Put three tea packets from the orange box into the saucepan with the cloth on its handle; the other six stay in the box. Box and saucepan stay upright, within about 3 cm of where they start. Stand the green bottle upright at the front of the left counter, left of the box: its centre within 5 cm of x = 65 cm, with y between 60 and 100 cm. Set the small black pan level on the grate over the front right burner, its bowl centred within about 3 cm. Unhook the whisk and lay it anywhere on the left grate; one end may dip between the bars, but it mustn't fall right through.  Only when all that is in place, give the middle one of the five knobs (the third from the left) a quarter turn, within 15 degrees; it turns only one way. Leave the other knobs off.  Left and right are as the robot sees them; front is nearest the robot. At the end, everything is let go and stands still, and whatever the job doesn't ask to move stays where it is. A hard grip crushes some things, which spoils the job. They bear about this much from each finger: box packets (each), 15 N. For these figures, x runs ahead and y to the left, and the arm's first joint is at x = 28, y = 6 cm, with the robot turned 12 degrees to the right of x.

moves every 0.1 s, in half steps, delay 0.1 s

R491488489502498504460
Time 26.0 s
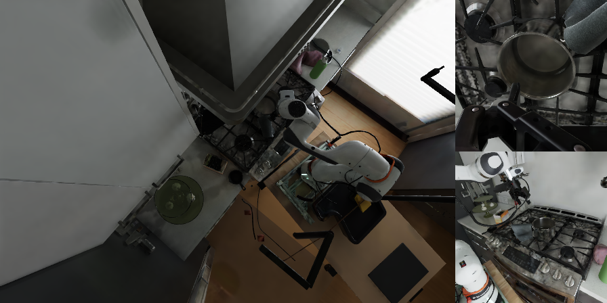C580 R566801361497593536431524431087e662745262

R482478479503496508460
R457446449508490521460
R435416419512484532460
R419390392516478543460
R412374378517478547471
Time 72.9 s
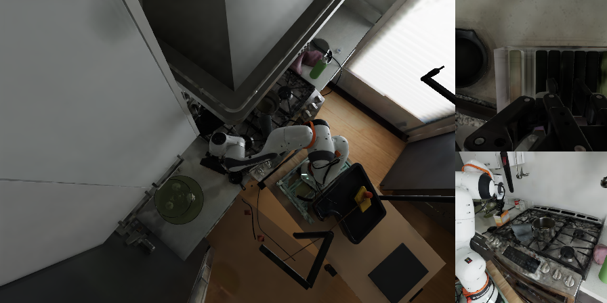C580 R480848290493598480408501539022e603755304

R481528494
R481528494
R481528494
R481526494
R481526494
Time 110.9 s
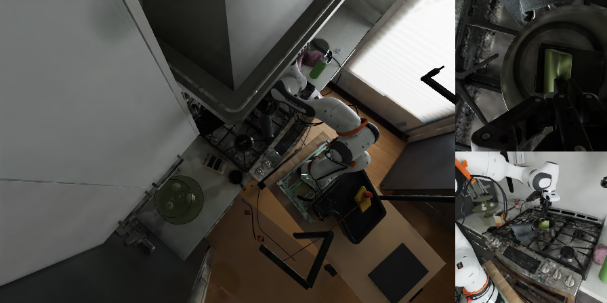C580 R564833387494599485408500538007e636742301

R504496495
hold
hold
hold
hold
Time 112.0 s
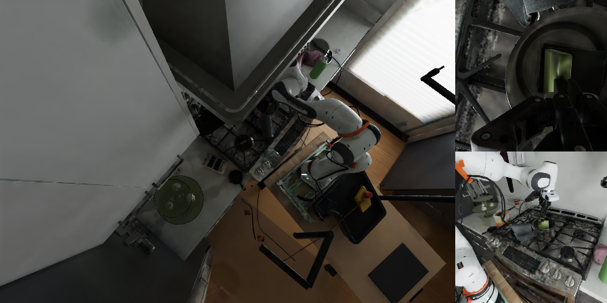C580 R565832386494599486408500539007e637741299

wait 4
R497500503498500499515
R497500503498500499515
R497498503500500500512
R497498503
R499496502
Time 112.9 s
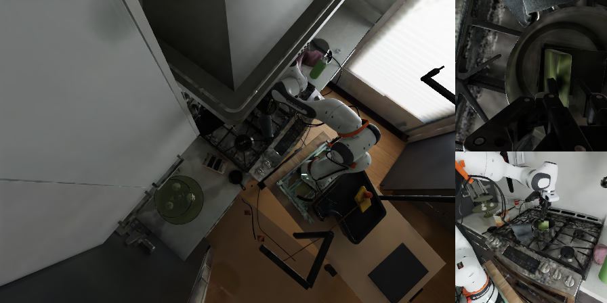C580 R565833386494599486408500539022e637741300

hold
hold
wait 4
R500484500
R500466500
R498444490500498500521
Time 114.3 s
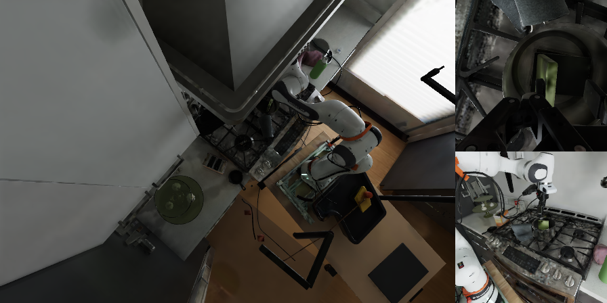C580 R560822379495599488405499532044e640741294

R473510312520462501500
R476516306524460503500
R481518308526460504500
R483520313527460505500
R483520318527460505500
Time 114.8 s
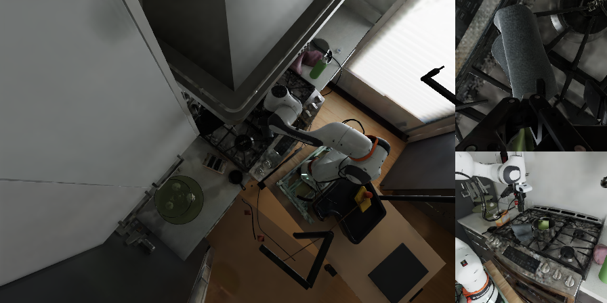C580 R549823344496600498400496505044e650741278

R482522323526460507500
R481526327526460507500
R479532330526460507500
R477552334524460505500
R477568341523460507500
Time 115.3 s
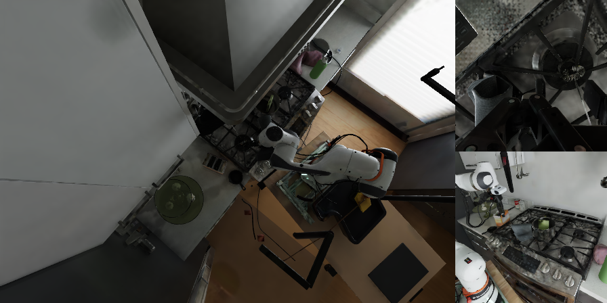C580 R541826308493599512403496476044e660743268

R479594354522460506500
R480612365520460504500
R480626377520462504500
R477636387520464501500
R460630394516470500500
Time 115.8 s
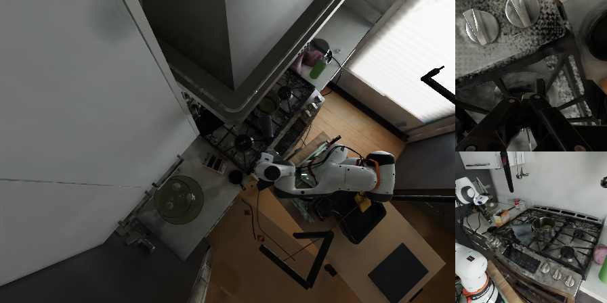C580 R536844279485596522413498451044e658744265

R441622398511476499500
R423598414506486500500
R408578425498494499500
R417552446494498498500
R429536459490500496500
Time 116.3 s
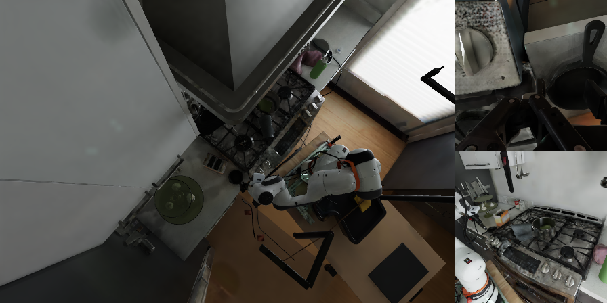C580 R525860262481593530419502441044e641742269

R454524476490502496500
R478516489493502496500
R495510496495502496500
R504506501
R508504507
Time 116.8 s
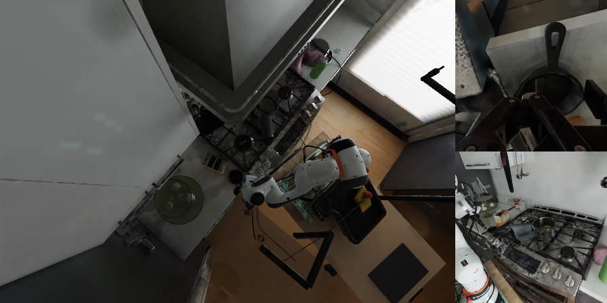C580 R518863259481595524419498442044e628742279

R509504508
R508504509
R506502508
R505502507
R503500505
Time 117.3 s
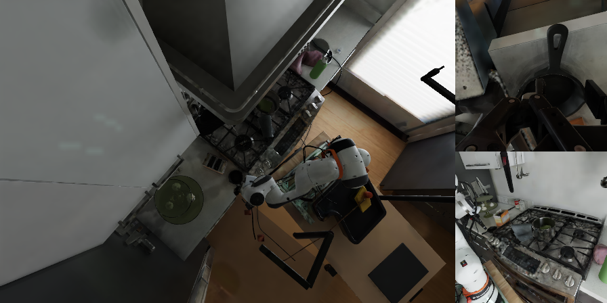C580 R519863259482595525418500442044e628742279

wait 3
R507512498
R512526495501496498500
R514548491
R511568488
R505570486
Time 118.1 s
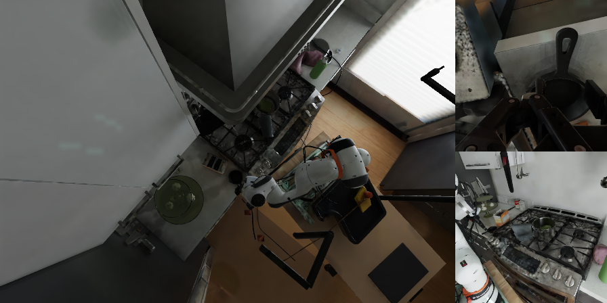C580 R521867260482594529419502441044e627743280

R500566482490498499500
R497548479489498498460
R494532479490498499460
R493518481492498501460
R492510482493500502470
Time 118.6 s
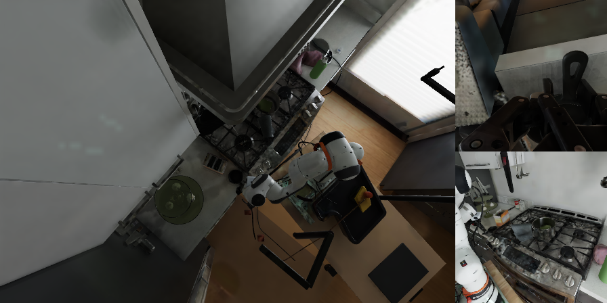C580 R522874260483595528420503441020e620744287

R492508482493500502480
R492508485495500503483
R492508485493498502483
R495508488494498500483
R498506490
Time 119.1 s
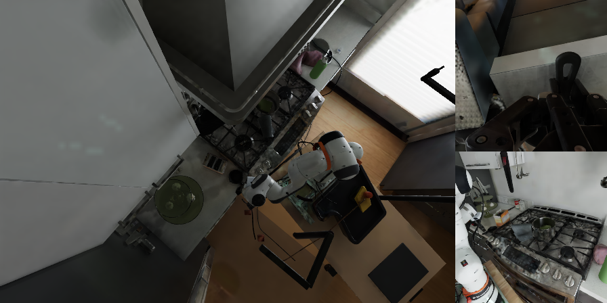C580 R521874259481595526420501440018e620744288

R499506492
R501506493
R501506493
R501506496
R503506497
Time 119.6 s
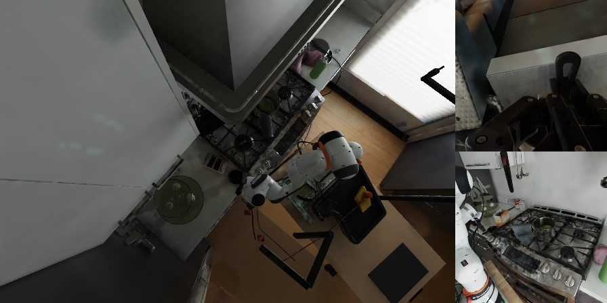C580 R521874258481595526420500440018e620744288

R503506497
R503506497
R503506497
R503506497
R504506498
R504506498
R504506498
R506490500
R507472501
R515436508
R515426516
R518384534512498505490
R542358561516496509490
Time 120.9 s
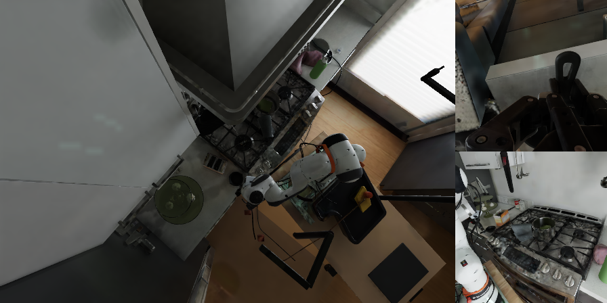C580 R522868255485597518419498441018e628743281

R571334580518496507490
R593322594519496509490
R608318602516496509490
R616340617513496509490
R618366630509496508490
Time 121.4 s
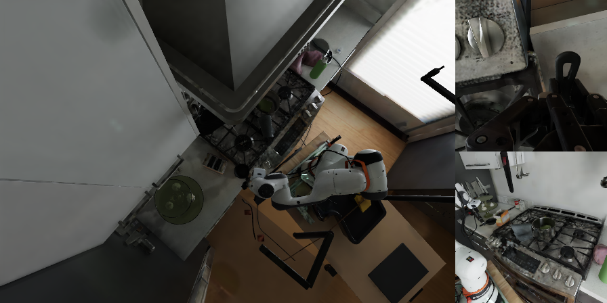C580 R533841270484596523420501440018e656744265

R614404650506496505490
R606432662
R599454666
R593464667
R594468669503494500490
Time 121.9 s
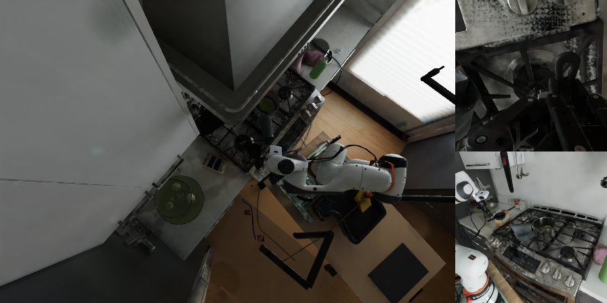C580 R549828300482596523420499440018e677750262

R595470671506494500490
R598472671506494500490
R601476668506496500490
R605480663507496501490
R604482660507494501490
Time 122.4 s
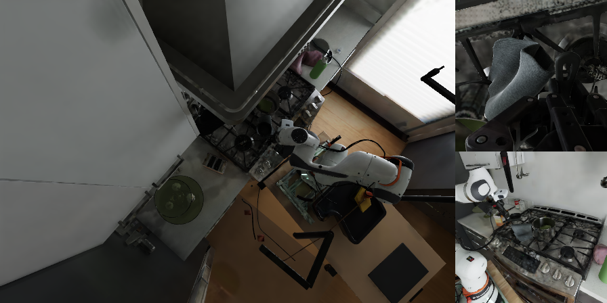C580 R565826333482596522420499440018e681752262

R603486659507494501490
R601486658506494502490
R600488659506494502490
R597490662507494501490
R593486667506494500490
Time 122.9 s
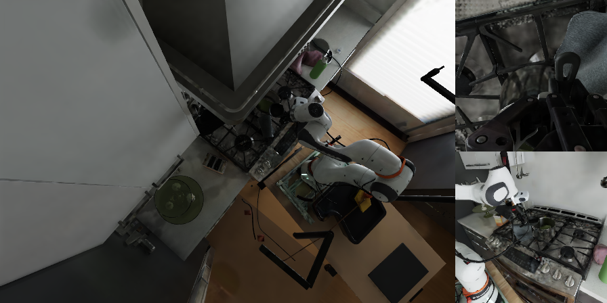C580 R584827362481596522421498439018e679751263

R591484670506494500490
R590482671504494498490
R588484673505494497490
R580502658505494497490
R569518643505494497490
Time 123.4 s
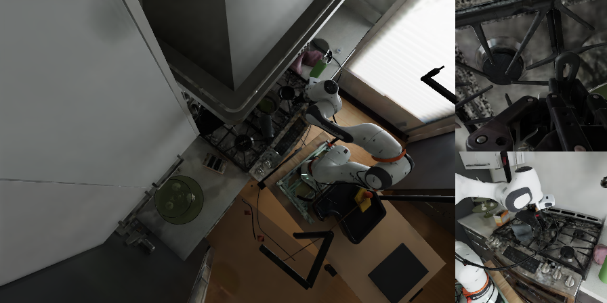C580 R602829391480595522421498438018e672745274

R550556610505494497490
R531584586504494498490
R511604557503494500490
R500616540503496503490
R495602524503496503490
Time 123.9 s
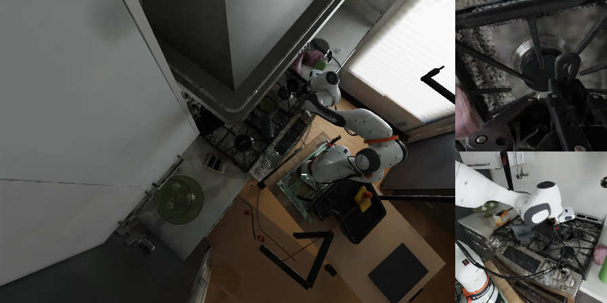C580 R611847406483596523422501438018e661741288

R493582518503496505490
R492554512503496505490
R491534511505496507490
R492514509505496507490
R492504506505496507490
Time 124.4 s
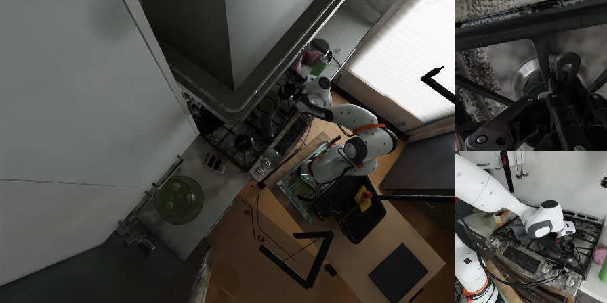C580 R611863408484596523422502438018e653741298

R493502502502496507490
R494506498502496507490
R494506498502496504490
R495506496
R495504493
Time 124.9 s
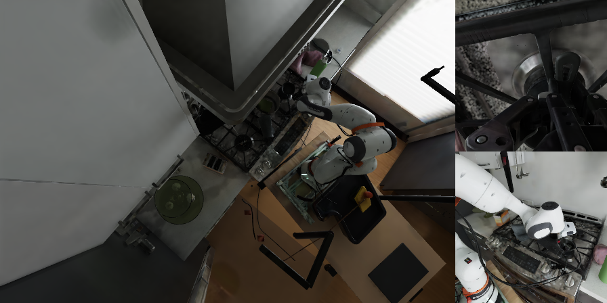C580 R611863409482595525422501438018e652741299

R497504492
R497504492
R497504492
R497504492
R497504492
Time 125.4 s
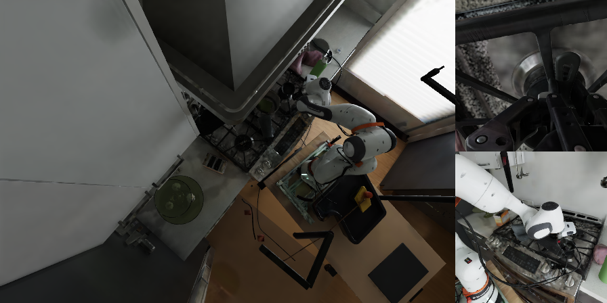C580 R610863409482595525422501437018e652741299

R497504492
R498504490
R499504492
R499504492499500502518
R499504492499500502517
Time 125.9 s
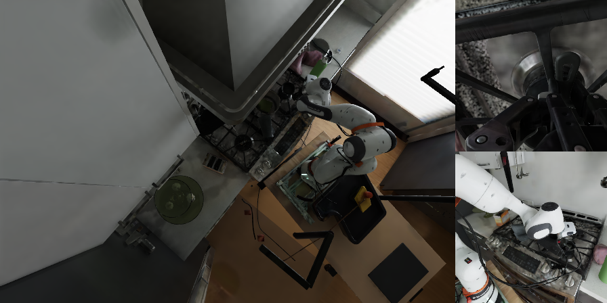C580 R610863409481595525423501437018e652741299

R499504492497500500518
R497498497499500502510
R496490505
R496486507
R496486507
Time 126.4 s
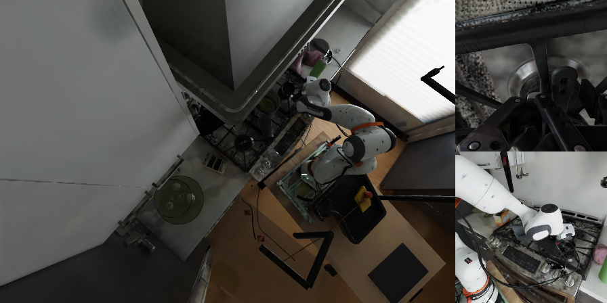C580 R611865407481595523423500437035e652741299

R496486507
R496488505
R497492500
R498496499
R500480497
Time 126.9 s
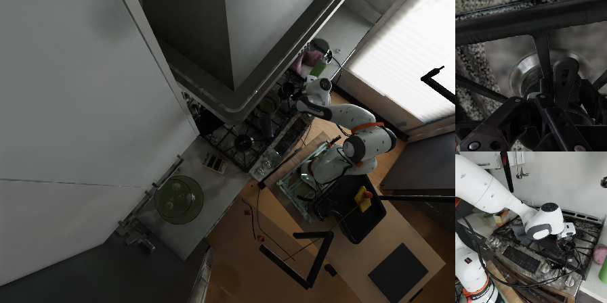C580 R610863409480595525423500437035e653741298

R501464496
R513428501500492500526
R529396504500486500526
R563380513502466504524
R592376519505446507514
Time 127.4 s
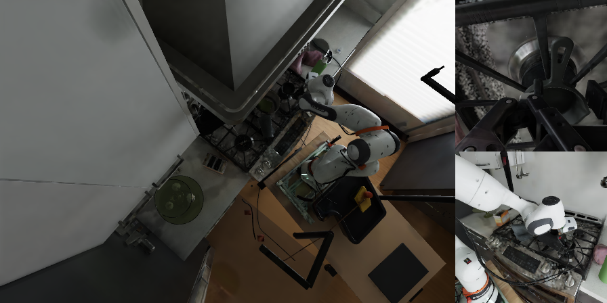C580 R610851410477594523428499431057e659741294

R618384526506432511500
R624392528507424514500
R622398543509424524500
R620402560513428530500
R616422583518446543500
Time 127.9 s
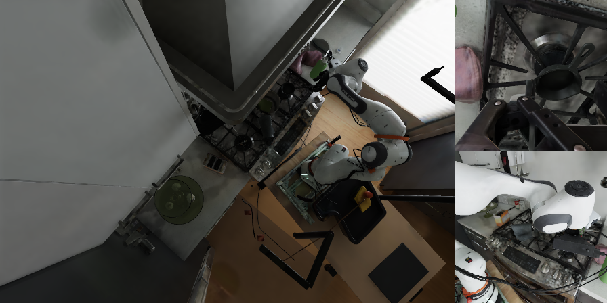C580 R634830416456589514466498406062e673745292

R584450571515468532500
R582462580517480536500
R554476560510488525500
R558482577512498537500
R566486592515506553500
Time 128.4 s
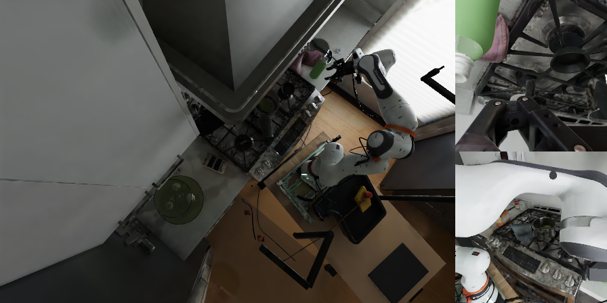C580 R649822429434573515480502402062e684751302

R573492601514514566500
R575498605515518574500
R560504589511516563500
R542504577509514550500
R522498554506508529500
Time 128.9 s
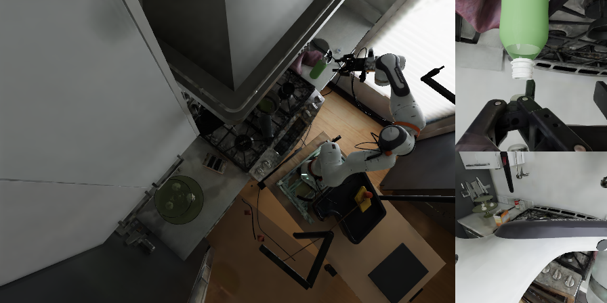C580 R661823443414543527470500405062e702766309

R508492539504506514500
R505490528
R504492522
R505494518500504494500
R505496515500504494500
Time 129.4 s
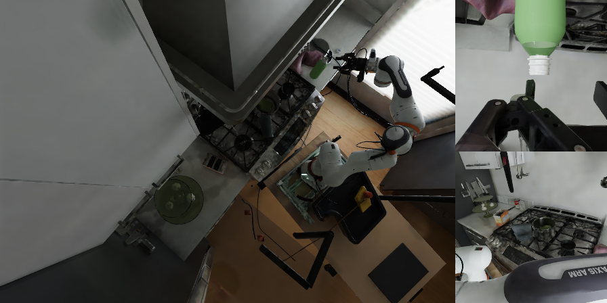C580 R662822447411535529469500405062e708774311

R506498511500502494500
R506502505
R504504501
R504508498495502496500
R503508497495500496500
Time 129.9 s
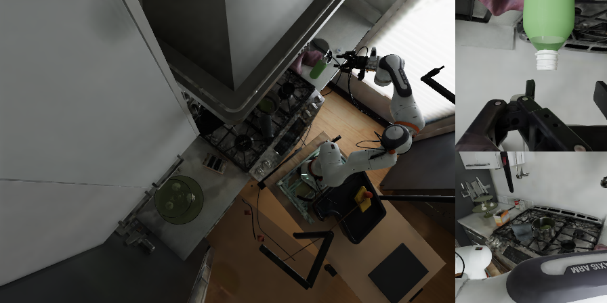C580 R662821448411535530468501405062e708774312

R503508497
R501508496
R500506497
hold
hold
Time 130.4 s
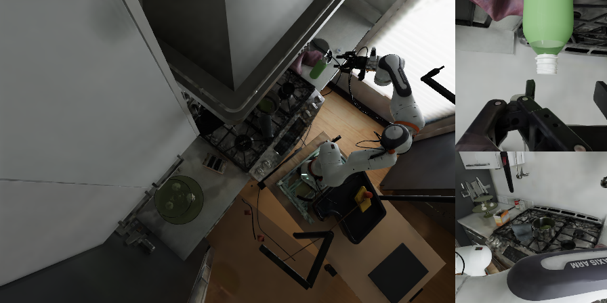C580 R662822448412537530468500405062e707773312

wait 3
R486508509
R474516520
R446532538
R421542554
R423538549
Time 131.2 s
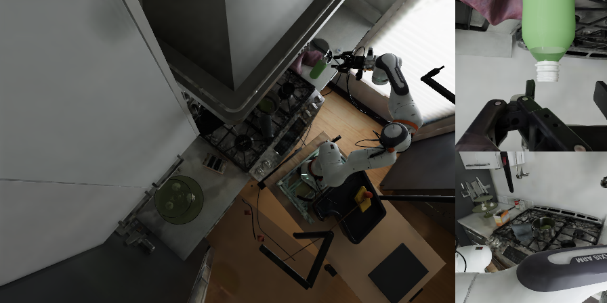C580 R657826451412539528469500405062e706774315

R433532540
R463518524503504505460
R489510512503504505460
R503504505503504505460
R504502501502504504460
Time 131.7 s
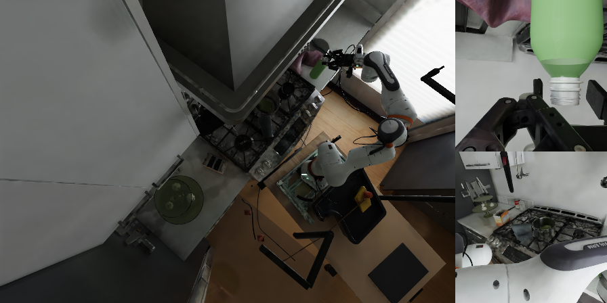C580 R648829456412539528469500405038e705776321

R503500503502504504461
R502500501502502504472
R500500500502502504472
R501500498502502504472
hold
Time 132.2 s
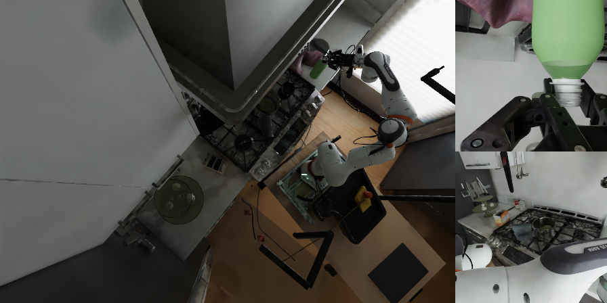C580 R649829457412538529468500405028e706776321

hold
R497502497
R495502496
R496502499
hold
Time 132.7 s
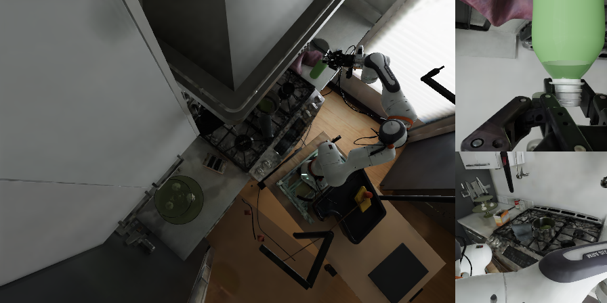C580 R649829456412537530468500405028e707778320

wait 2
R500484497
R500466497
R499418492
R499374486
R489354461500492497490
R479352439498486496490
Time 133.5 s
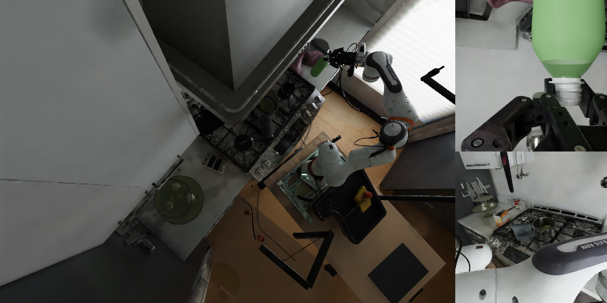C580 R647817455411535530468500405027e707775316

R457380404498478496490
R436406378498472496490
R419432352498468496490
R411448337497466497490
R408454332497464497490
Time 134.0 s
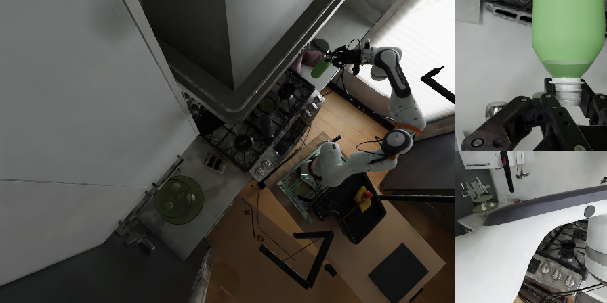C580 R635797434408536515485501401027e705767305

R408458329497464497490
R409458330497464500490
R409458330497464500490
R409456328497462503490
R410454326498462506490
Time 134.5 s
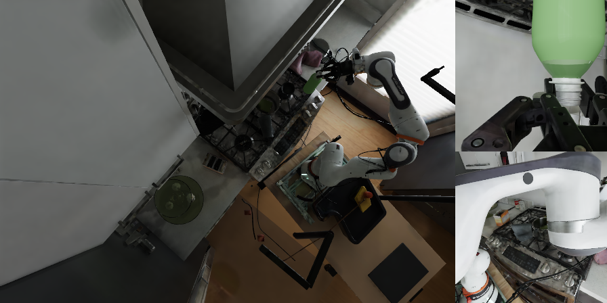C580 R617791403409541492509500400027e704764291

R413454323498462509490
R414454322498462509490
R417454319498462511490
R415454317496460510490
R417454316495460512490
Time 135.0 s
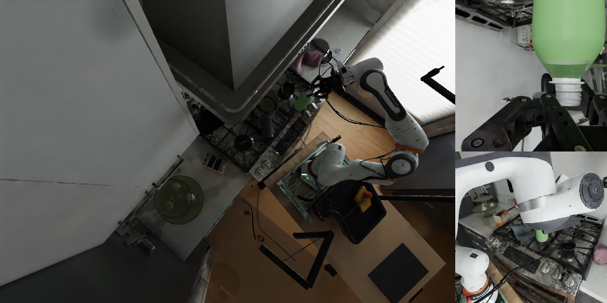C580 R600787371414542471533500405027e706766283

R417454316495460512490
R415458317494460510490
R415460317494460510490
R411468319494456510490
R407474321492454509490
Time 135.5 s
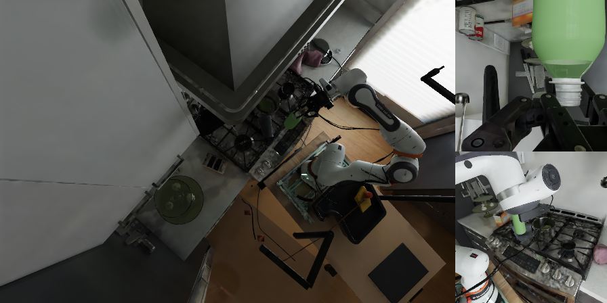C580 R583784339424542450555501417027e708769282

R402486327492452509490
R397496333492452509490
R393510340492450509490
R390524346492448509490
R385538355492446509490
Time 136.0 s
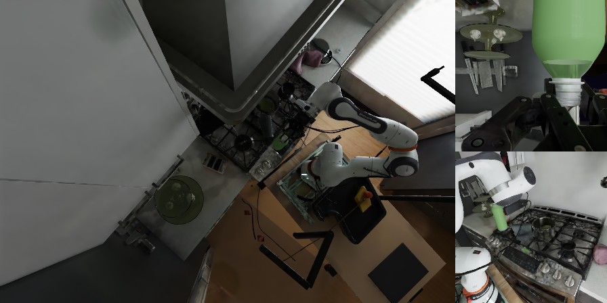C580 R565788307443541429578499437027e705766295

R380546361493446508490
R375552367493446508490
R371556374495448506490
R362556385495450506490
R354558391496454507490
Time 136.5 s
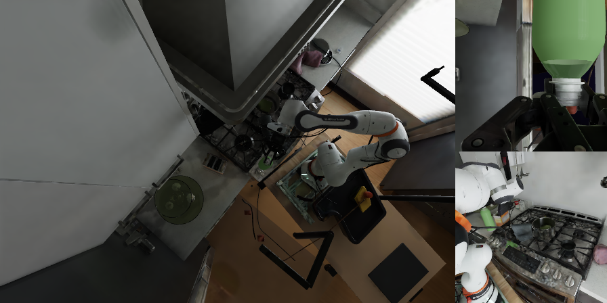C580 R547802279470539413594498467027e681754311

R343564400496460507490
R339570405498462506490
R338566403499466507490
R335562403501468508490
R335548393505474510490
